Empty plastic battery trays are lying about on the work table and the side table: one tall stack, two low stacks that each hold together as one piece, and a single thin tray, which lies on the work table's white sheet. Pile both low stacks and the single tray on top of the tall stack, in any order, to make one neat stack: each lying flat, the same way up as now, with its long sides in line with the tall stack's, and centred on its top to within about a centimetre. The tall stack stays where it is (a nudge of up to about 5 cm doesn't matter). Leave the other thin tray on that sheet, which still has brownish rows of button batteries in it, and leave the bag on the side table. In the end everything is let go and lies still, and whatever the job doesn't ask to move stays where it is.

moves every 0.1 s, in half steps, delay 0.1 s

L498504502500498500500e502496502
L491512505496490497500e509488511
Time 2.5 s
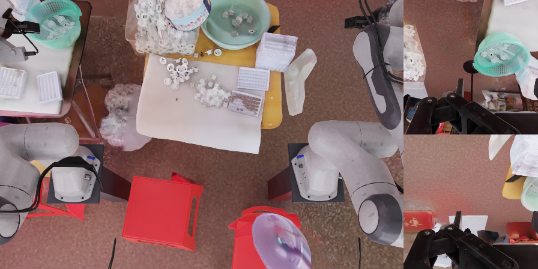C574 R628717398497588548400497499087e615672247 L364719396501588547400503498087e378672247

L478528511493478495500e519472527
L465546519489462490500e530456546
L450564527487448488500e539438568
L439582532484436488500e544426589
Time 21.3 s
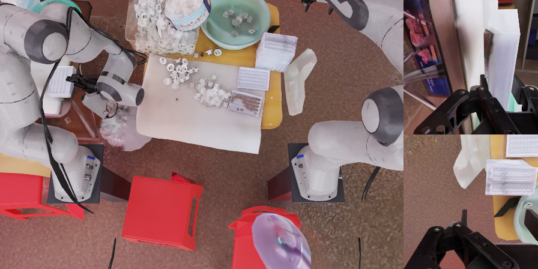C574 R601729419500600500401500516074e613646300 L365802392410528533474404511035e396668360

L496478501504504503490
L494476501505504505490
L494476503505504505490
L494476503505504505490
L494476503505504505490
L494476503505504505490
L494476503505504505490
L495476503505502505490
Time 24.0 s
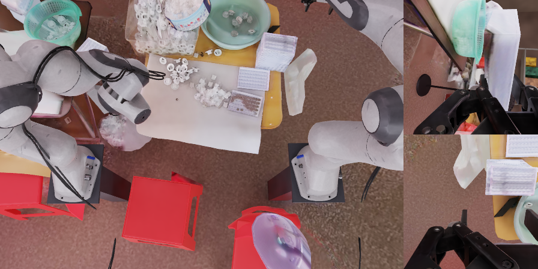C574 R601729419500600500401500516074e613646300 L403771401442526577484403521034e395648318

L574454508502532500490
L576462508502530500490
L584466507500532500490
L600464508500536500490
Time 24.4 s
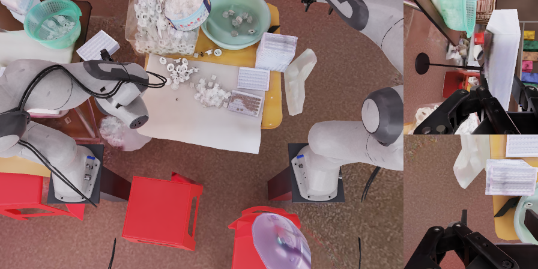C574 R601729419500600500401500516074e613646300 L414764402456525586489403522034e391647306

L582470505500528498490
L588470504502526498490
L596472503500528498490
L612474505500532498490
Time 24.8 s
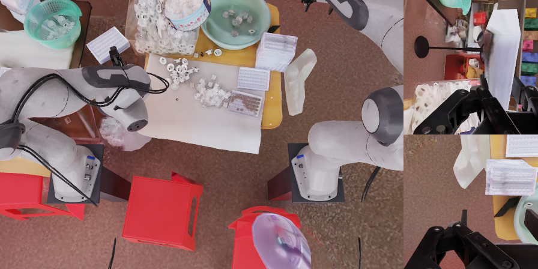C574 R601729419500600500401500516074e613646300 L424760403467524591492403523034e390647301

L596480505500526498490
L600482506500526498490
L607486502498526498490
L621488502499530496490
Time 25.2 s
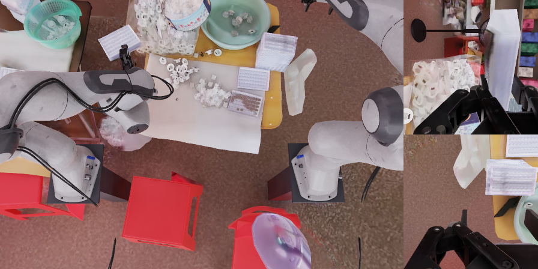C574 R601729419500600500401500516074e613646300 L435757403479524595496403523034e390647299

L601492502499524496490
L605496502499524496490
L609502501496524497490
L623506501494528497490
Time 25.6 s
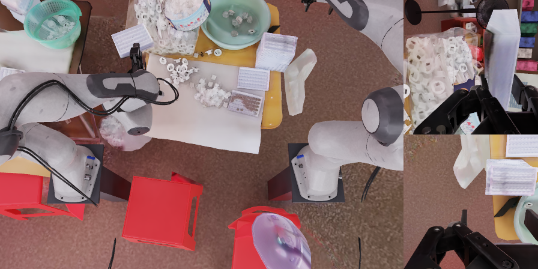C574 R601729419500600500401500516074e613646300 L446754403490522597499402522034e390647299

L605510502494522497490
L607510502494522497490
L613512501494524497490
L625512499495528495490
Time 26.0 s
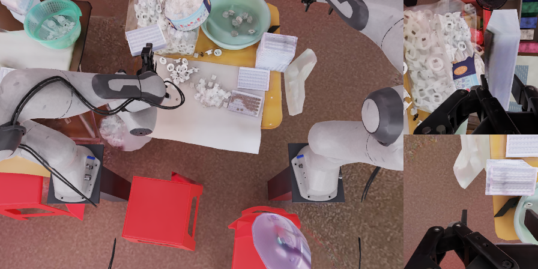C574 R601729419500600500401500516074e613646300 L458753402501522598502402522034e391647302

L605512500495522495490
L607512502495522495490
L613512501495524495490
L625512501495526495490
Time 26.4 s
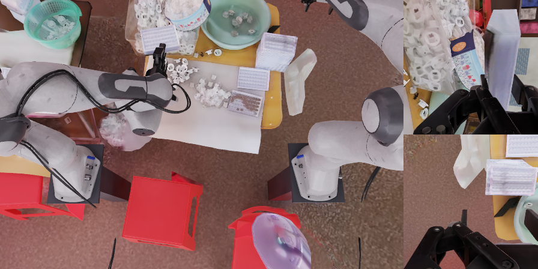C574 R601729419500600500401500516074e613646300 L470753402513522597505402521034e394647307

L603512502493520495490
L606514504493520495490
L610516505492522497490
L621514504492526497490
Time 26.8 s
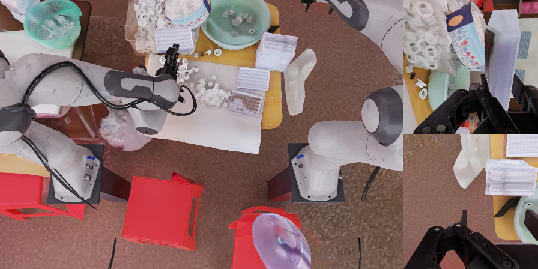C574 R601729419500600500401500516074e613646300 L482753401523522595508402520034e396648312

L626516505493528495490
L630518506493528495490
L622520507493526495490
L622524509492522497490
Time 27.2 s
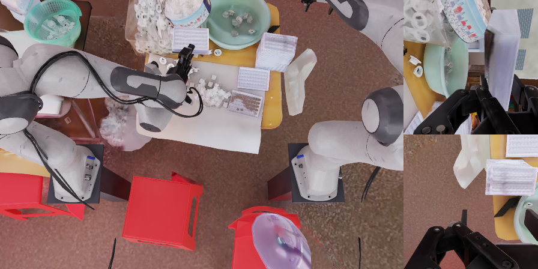C574 R601729419500600500401500516074e613646300 L496752400537521591511402519034e399649319

L624524511492518497490
L612524511490514497490
L616526510491508495490
L620528510491504495490
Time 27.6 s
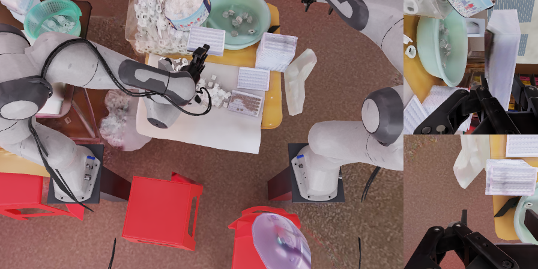C574 R601729419500600500401500516074e613646300 L509753400544522587513402518034e402652327

L612526509493502495490
L613528513495500495490
L613532517497496495490
L600534520497496495490
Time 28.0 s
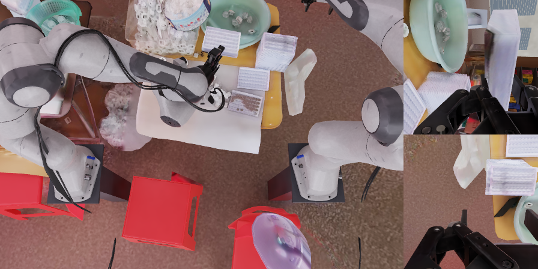C574 R601729419500600500401500516074e613646300 L523753399548523585513403519034e407656335

L604538522495494495490
L606542524494494497490
L591540527496492497490
L595542527496492497490
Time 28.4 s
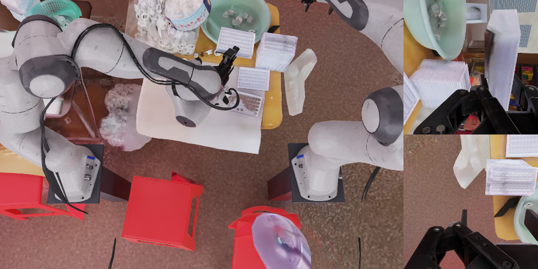C574 R601729419500600500401500516074e613646300 L536754399549523584513403519034e414662341

L597546525496492497490
L579544525496492497490
L583546525496490497490
L585550528496490499490
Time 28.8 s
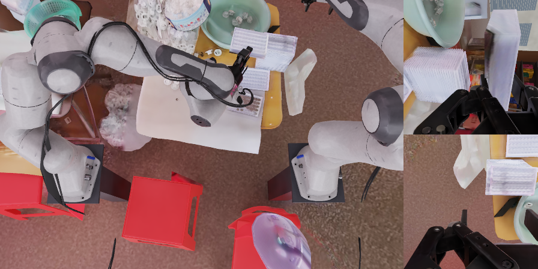C574 R601729419500600500401500516074e613646300 L548755399550523584513403519034e420669346

L593550527496490499490
L595552527496490499490
L591556529496490499490
L585558530498490500490
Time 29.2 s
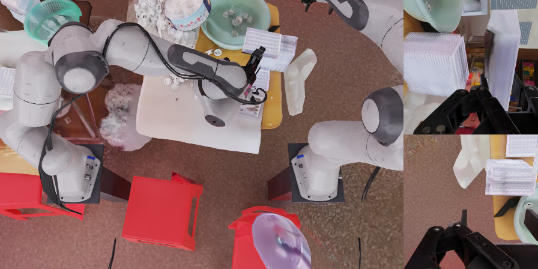C574 R601729419500600500401500516074e613646300 L560756399550523583512403519034e427677349

L579560529498488500490
L573560530498488500490
L566562531498488500490
L558564532498490502490
